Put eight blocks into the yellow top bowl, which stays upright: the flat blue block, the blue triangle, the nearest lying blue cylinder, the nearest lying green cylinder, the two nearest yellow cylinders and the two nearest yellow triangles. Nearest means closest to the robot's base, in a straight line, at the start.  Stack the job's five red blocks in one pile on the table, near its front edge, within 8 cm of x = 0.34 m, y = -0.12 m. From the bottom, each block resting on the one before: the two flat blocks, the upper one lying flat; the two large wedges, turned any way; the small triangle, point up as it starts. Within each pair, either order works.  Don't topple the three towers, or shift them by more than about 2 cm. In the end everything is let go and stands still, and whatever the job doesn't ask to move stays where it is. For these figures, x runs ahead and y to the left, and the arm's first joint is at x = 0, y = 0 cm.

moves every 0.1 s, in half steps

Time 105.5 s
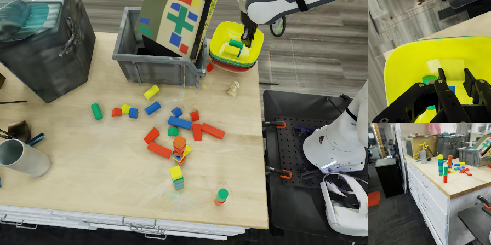C563 R564678428518598504456512411029e625560346

R510554564506482496490
R502548554506486496490
R497536545505488498490
R492528542507492499490
R491520540506494501490
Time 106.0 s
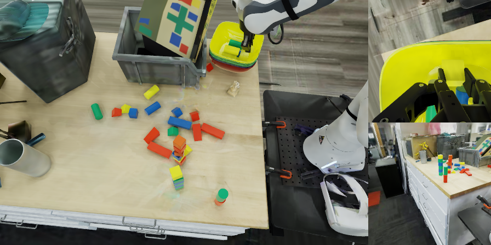C563 R566688431520598505461513409029e619562349

R492512538506494501490
R492510538506494501490
R492508538506494501490
R492510538505496502490
R492510536505496502490
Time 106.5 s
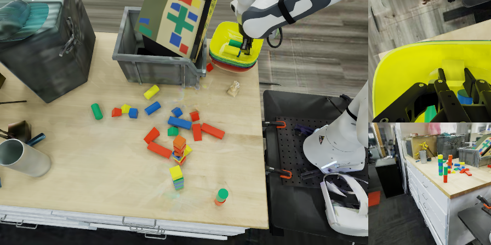C563 R566692431520598506462513409029e617562350

R492506536505496502490
R491500535505496502490
R493498534
R494498532504496500514
R494496532504496500512
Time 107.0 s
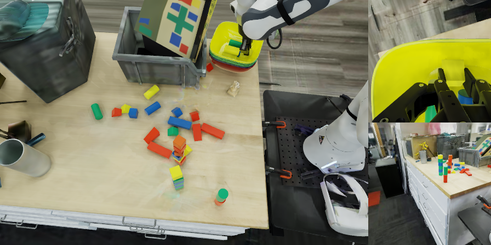C563 R565693431520598506462513409032e616562351

R494496532504496500512
R494496532504496502506
R491494533
R491492533
R491492535505496502500
R489492534505496502500
R489492534505496502500
R490492533
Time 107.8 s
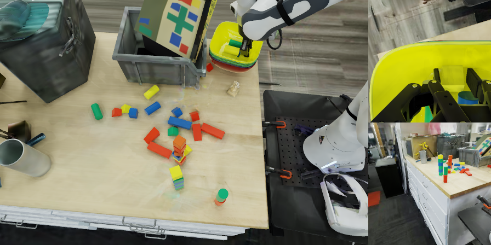C563 R566693431520598506462513408041e616563351

R491492533
R492492532
R492492527
R492492527
R492492527
R492492527
R492492527
R492492527
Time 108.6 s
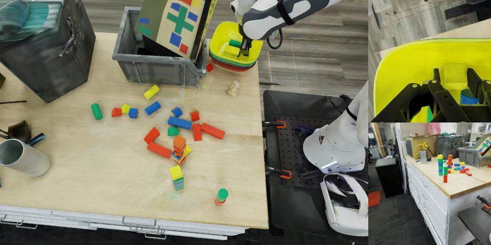C563 R565693433519598507463514408041e616563351

R493494525
R494496519
R495498511
R497500507
R498500505
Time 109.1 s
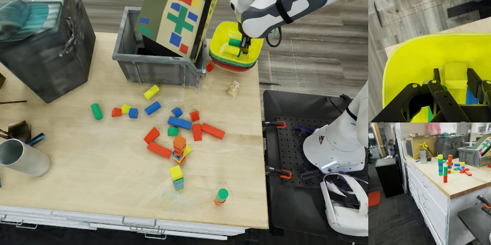C563 R565693435519598508463515408041e615563351

R498500505
R498500504
R498498504
R498498504
R498498504
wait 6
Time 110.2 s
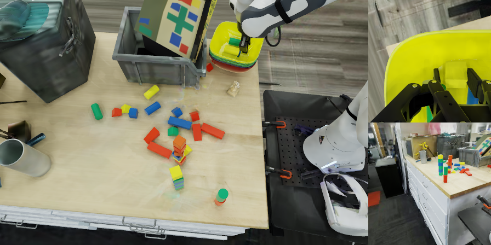C563 R565692435519598508463515408041e615563352

hold
hold
R501480498
R501460498
R499426493498498499500
R499398484496494500500
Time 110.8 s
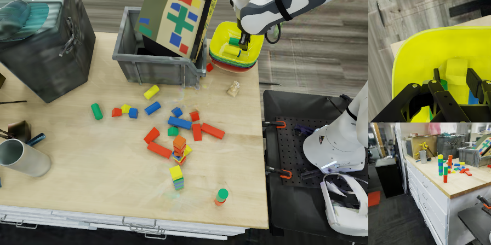C563 R564688437519598509464515408041e616563351

R481382450490486502513
R467378417488478508513
R456408394485474509510
R453436382485474509500
R454464380484474510500
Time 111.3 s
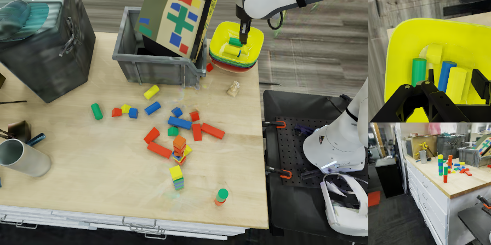C563 R557671427516599507477510403054e625560345

R470484401486482507500
R472496402485480509500
R471500399484478510500
R465500389483476512500
R473498404487480509500
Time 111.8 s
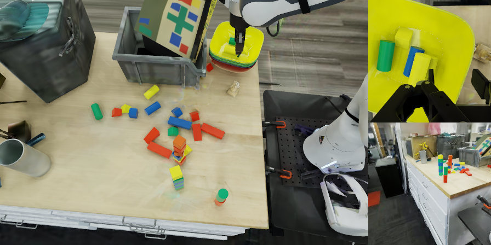C563 R549671413512599502490503401054e628559342

R470498403486478511500
R469500400485476513500
R461504392484474515500
R471502410488480512500
R469504409489478515500
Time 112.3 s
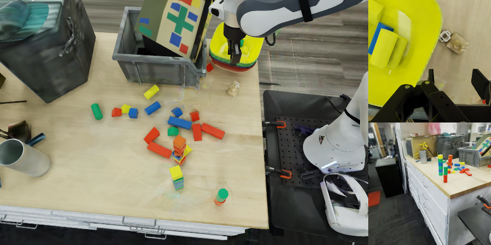C563 R542672399508600497505497400054e630559340

R465504407488476517500
R461504398487472518500
R472502417489480515500
R471502414489478515500
R468502411491476516500
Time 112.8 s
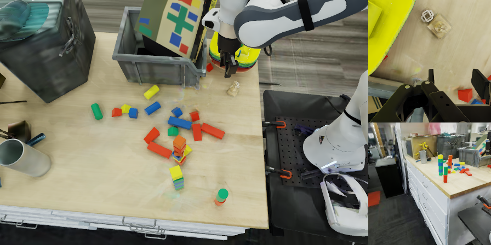C563 R535673387503600492521492403054e630559339

R464504400489474519500
R459506391489472519500
R460506390489470519500
R459504391489470519500
R474502418491480516500
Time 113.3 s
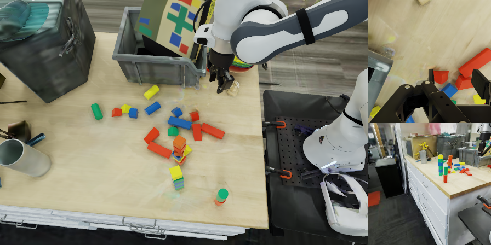C563 R526674371496599487539490409054e630559338

R476502419491480516500
R472504417491478516500
R464508405490474517500
R473508420492480514500
R471514419493480515500
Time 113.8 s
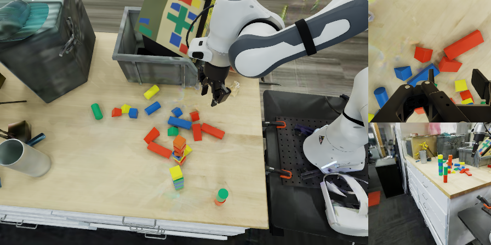C563 R520675358491598483553490416054e629559337

R467520419493480515500
R460526409493478516500
R469524424494484513500
R468532426495484511500
R468540426495482511500
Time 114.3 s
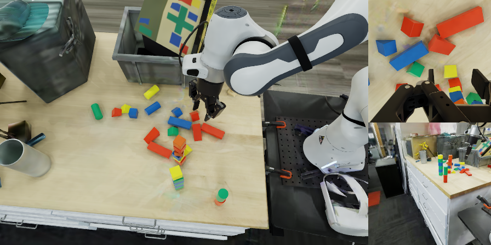C563 R513678345486597479564493424054e625559336

R465544423494482513500
R472538437495486511500
R477542445496488509500
R481540456496490509500
R481538460497492507500
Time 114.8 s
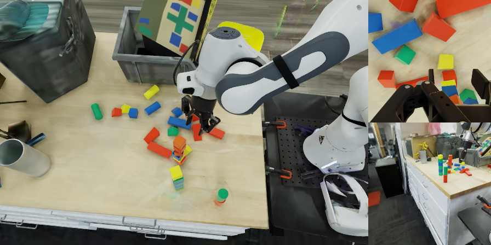C563 R508685335483595476572495431054e618560335

R483536466497494507500
R487528470498496505500
R487524474498496505500
R489520480
R489518482
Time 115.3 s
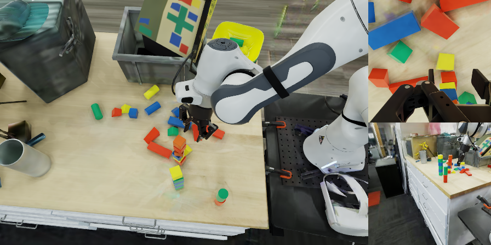C563 R507690332482595475575496434054e613561333

R489518482
R489518482498500504500
R489518482
R490512482
R491508485
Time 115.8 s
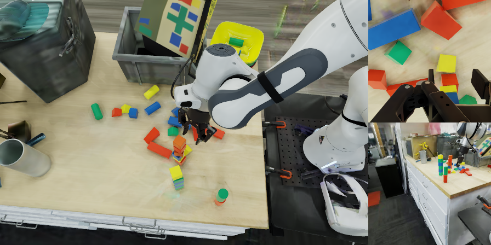C563 R506693331482595475575497434054e610562333

R493502486
R494500489
R494500489
R494500489
R494500489
R497500488
R497500488
R498500490
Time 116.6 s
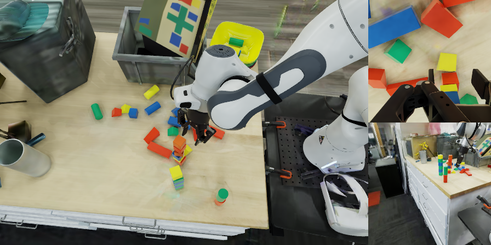C563 R505694331481595475575497434054e610562333

R497500492
R499500493
R499500493
R500502496
R500502496
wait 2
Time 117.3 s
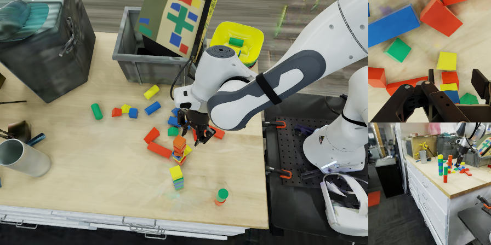C563 R505694330481595474575497434054e610562333

hold
hold
hold
hold
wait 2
R499514497
